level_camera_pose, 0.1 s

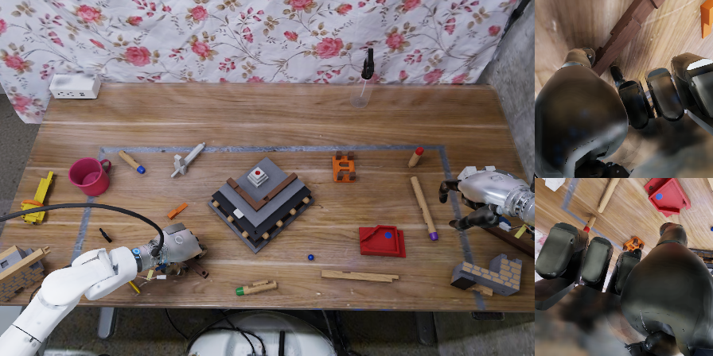R 379 770 350, -26 96 -2, 9 0 -100, 40, tips 0 -147 240, -1 -199 241, 9 -150 145, 31 -152 139, 49 -153 126. L -199 1027 324, 0 100 1, 57 0 82, 28, tips -32 153 225, -32 192 224, -17 159 128, 3 163 122, 21 171 111. Camera 1041, 0 87 49, 100 0 0
R595692338474596498509500400040t500500500i500500500m500500500r500500500l500500500 L450757331500600501557500582028t500500500i500500500m500500500r500500500l500500500

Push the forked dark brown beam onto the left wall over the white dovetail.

L450757330500600500557500582027
